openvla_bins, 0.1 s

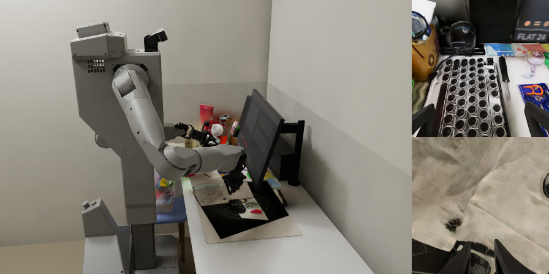R 125 264 1752, -10 84 54, 78 -27 56, 23. L 54 29 2145, 92 33 22, 12 32 -94, 89. Camera 893, 0 -94 -34

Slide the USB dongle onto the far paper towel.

131 129 127 123 120 118 66 128 128 128 128 128 128 255
